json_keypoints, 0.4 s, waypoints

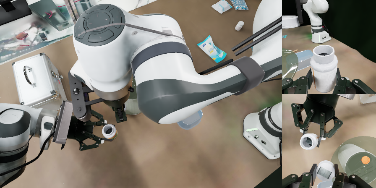R 308 47 353, 4 1 -100, 97 -26 3, 38. L 276 108 252, -53 -77 -36, -82 57 0, 45. Camera 115 84 880, 34 -21 -92, -50 -86 1
{"right": {"points": [303.8, 45.3, 473.2, 280.4, 54.5, 352.3, 336.2, 39.5, 354.2]}, "left": {"points": [339.0, 200.5, 295.5, 248.9, 126.8, 251.8, 302.2, 90.1, 251.8]}}

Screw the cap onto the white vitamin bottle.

{"right": {"points": [280.1, 93.0, 479.2, 272.0, 95.5, 359.1, 291.7, 91.8, 359.3]}, "left": {"points": [338.9, 200.2, 296.0, 265.0, 115.5, 252.0, 286.0, 101.1, 252.0]}}
